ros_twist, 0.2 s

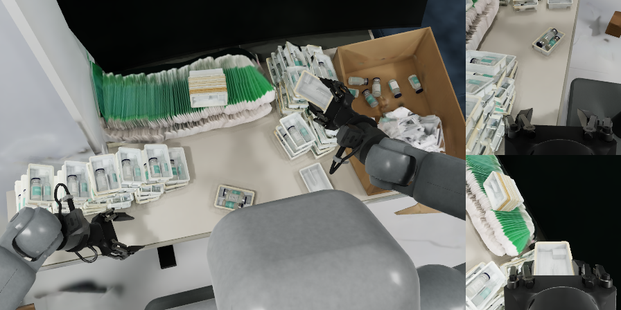R 553 -294 239, 86 18 -48, 50 -49 71, 60. L 348 186 107, 10 -59 -80, -99 -17 0, 74. Camera -18 38 1350, 38 -9 -92, -23 -97 0

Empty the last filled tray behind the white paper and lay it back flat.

right_twist: {linear: {x: -0.033, y: 0.131, z: -0.057}, angular: {x: 0.56, y: 0.16, z: -0.12}}
right_gripper: {position: 0.058}
left_twist: {linear: {x: -0.002, y: -0.004, z: 0.001}, angular: {x: -0.01, y: 0.01, z: -0.01}}
left_gripper: {position: 0.075}
